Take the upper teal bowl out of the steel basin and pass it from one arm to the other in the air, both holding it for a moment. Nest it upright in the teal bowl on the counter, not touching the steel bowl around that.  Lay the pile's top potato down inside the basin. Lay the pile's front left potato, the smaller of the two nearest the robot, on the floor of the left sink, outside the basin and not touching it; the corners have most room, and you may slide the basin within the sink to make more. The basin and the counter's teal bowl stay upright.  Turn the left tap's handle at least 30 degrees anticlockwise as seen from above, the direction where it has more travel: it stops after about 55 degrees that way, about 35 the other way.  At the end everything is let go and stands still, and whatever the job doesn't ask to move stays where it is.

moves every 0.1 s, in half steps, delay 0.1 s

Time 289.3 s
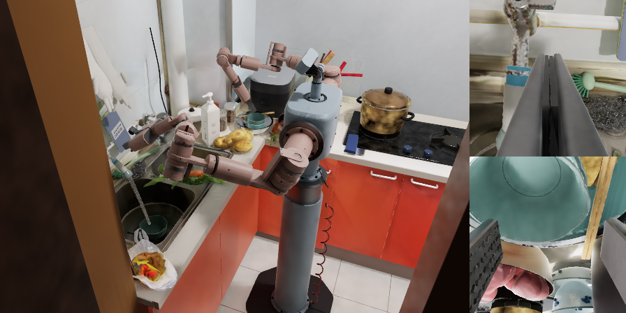C534 R520767764546589505481504598067e550705768 L382735618426561528532495595010e455671527

R471464432486474562508 L638492511501476439540
R471470432486474562500e584500554 L630494512500476442540
R470480426484460552500e562502537 L596498509500482457529
R470486421485448538500 L566498508500490472509
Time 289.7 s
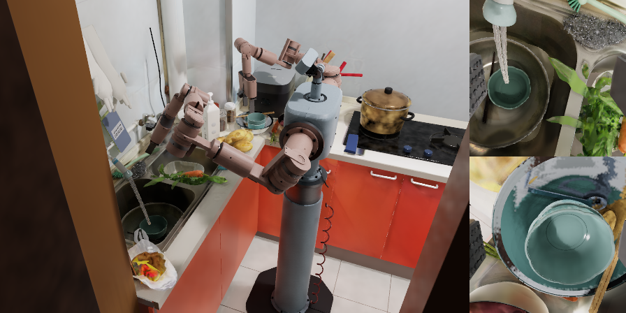C534 R513759749502600500459501591081e565706780 L408734619453587517511486598077e461659536

R466498421487446531500 L531498503499496487500
R468504420486448529500 L509498501
R477506442489462522500
R487506462493476514500
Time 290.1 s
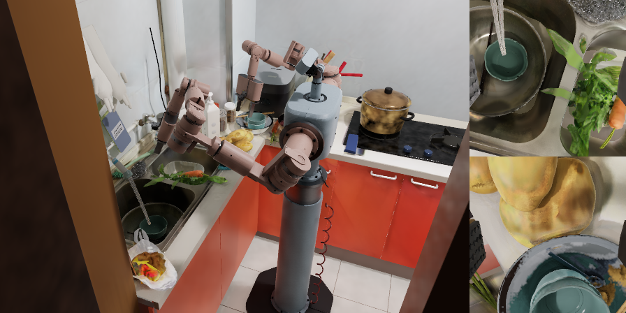C534 R506759733482597487428496569081e570709782 L414734619460590516507486599081e462658538

R494504481496488506500
R500502494
R500500500
hold
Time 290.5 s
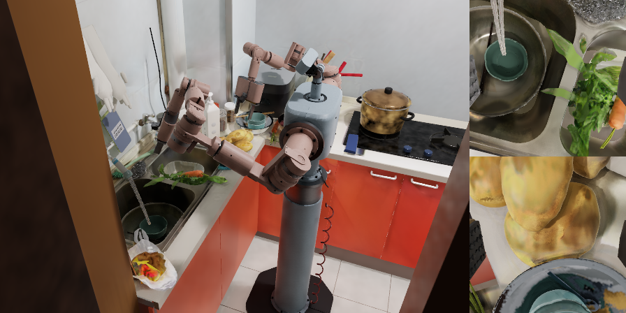C534 R505759729479596483423494563081e571711782 L414734619460590515507486599081e462658538

R500524489499510496500
R502548478498518494500
R503568469497522493500
R501580465496526491500
R500574472497514493500
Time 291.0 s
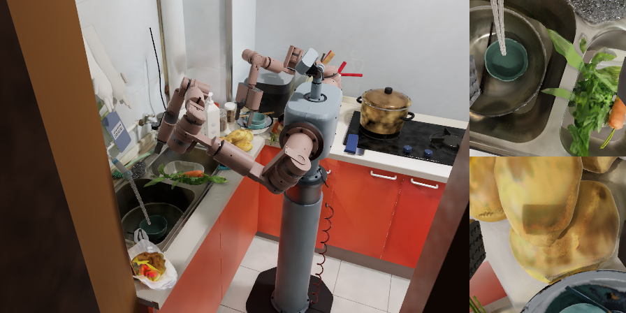C534 R505769725480597484434499575081e570715781 L414734619460590515507486599081e462658538

R496564480
R495552487e500514496
R494544491e501506497
R497524499502500499469
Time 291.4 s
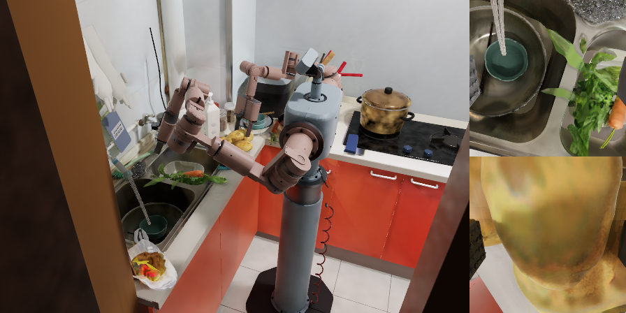C534 R504782721482597484436501577081e569721779 L414734619460590515507486599081e462658538

R500506500500500500468
R499500498500500500479
R500500500500500500479
R500500500500500500479
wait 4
R499476498
R500450496
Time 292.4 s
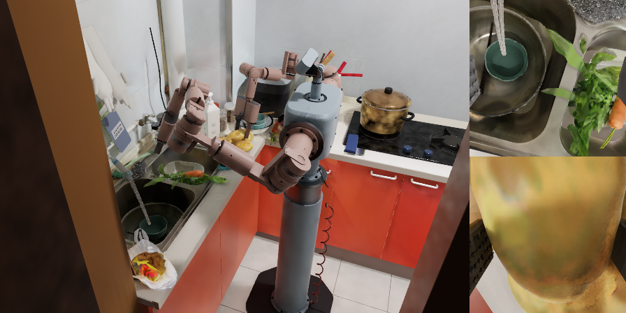C534 R504783721482597484436501577071e568720779 L414734619460590515507486599081e462658539

R493422483 L520506513501486493500
R484404470 L540512525502472484500
R458420437 L560518536502464478500
R436446411 L567520542503456475500
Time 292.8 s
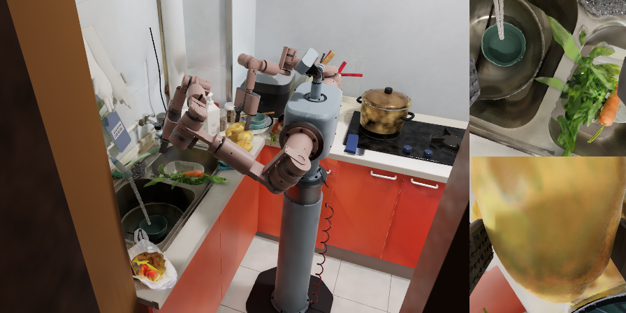C534 R502768717483597484437501578071e561714776 L420736622465593512491485598081e463657545

R427462394 L571522547503456475500
R426468392 L573522546502456473500
R429474388 L572522544502456473500
R431476388 L572522544502456473500
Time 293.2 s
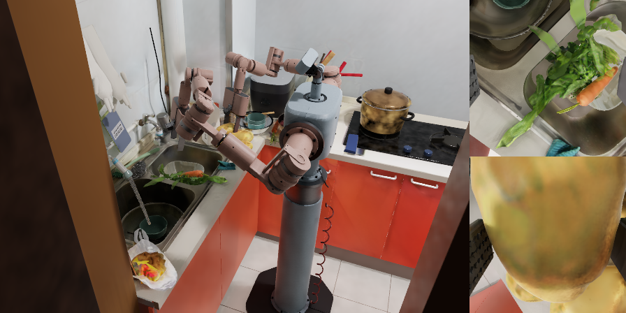C534 R485760694482597484437501577071e540709757 L435740632483598505452488587081e468660561

R434480384498486505490 L572520544503458475500
R435484382495472509490 L572522544503458475500
R446494392493468509490 L555518534503466480500
R457500405493468509490 L540514525502476484500
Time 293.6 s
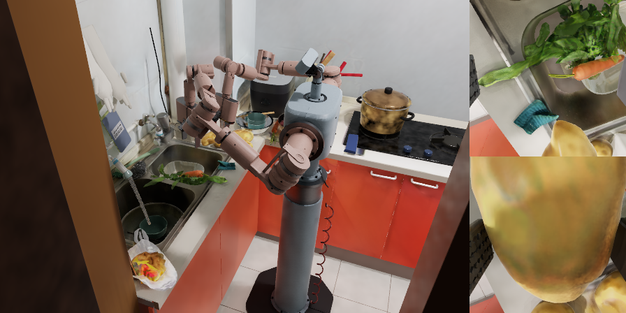C534 R474758674481596480427500568071e530706741 L448743639497600504429495570081e472663570

R472500431494478507490 L520506513501488491500
R481500452495486504490 L506502504
R491500478497492503490
R497500493
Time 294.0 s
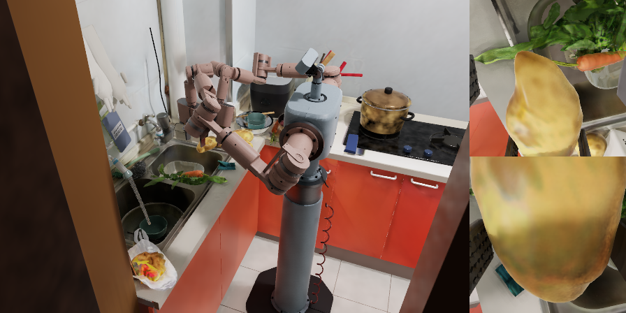C534 R468758662480594473418498556071e526707733 L451744642502600505423499564081e472665573

hold
hold
hold
L512518508502502506500
L525536518504502509500
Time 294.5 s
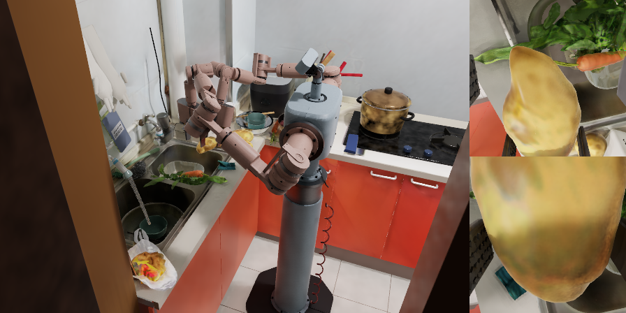C534 R468758661479594473417498556071e526707733 L452746642501600505423498564081e472665573

L527542519503504507500
L520542518502504506500
L515536516
L512532513
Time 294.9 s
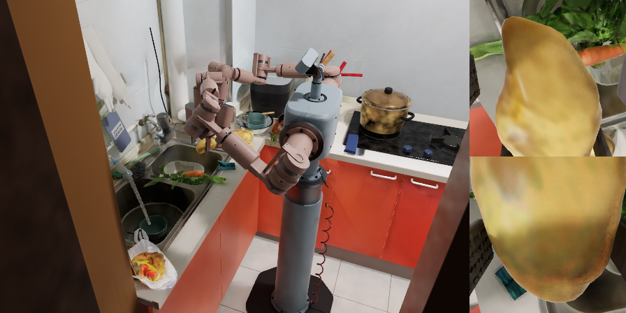C534 R468758661479594473417498556071e526707733 L457753646497600507425493566081e472665572

L505518507500500500463
L501506502500500500463
L500500500500498500477
L500502500500498500477
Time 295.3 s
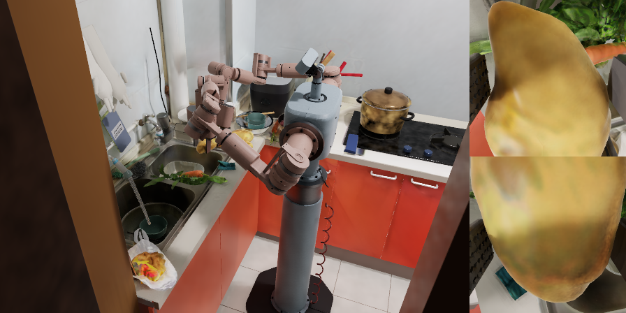C534 R468758661479594473417498556071e526707733 L458756647497600507425493566069e472667573

L500500500500500500477
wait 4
R500500500499500498514
R500500500499500498511
R500500500500500500506
hold
